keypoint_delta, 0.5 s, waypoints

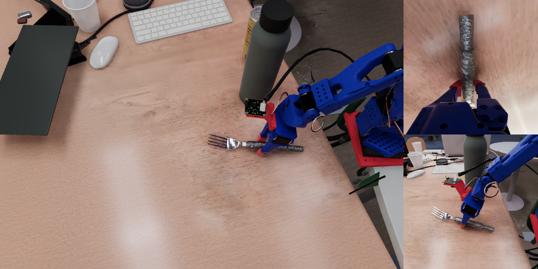R 133 583 268, -37 93 -6, -6 -8 -99, 18. Camera 605, 0 89 45, 100 0 0

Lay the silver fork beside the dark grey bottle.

R502502501499501512497498486
